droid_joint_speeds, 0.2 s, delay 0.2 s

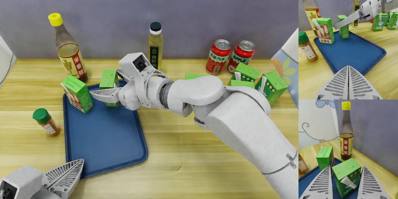R joints -46 0 -39 -90 8 -47 15, 606 249 76, 53 70 -48, 80 -60 0, 95. L joints 122 23 -31 -139 -19 37 -31, 381 301 19, 73 -32 -60, -40 -91 -1, 0. Camera 208 121 556, 58 0 -82, 1 -100 0

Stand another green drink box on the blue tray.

[-0.33, -0.24, 0.18, -0.79, 0.05, -0.20, -0.01, 0.20, 0.00, 0.00, 0.00, 0.00, 0.00, 0.00, 0.00, 1.00]
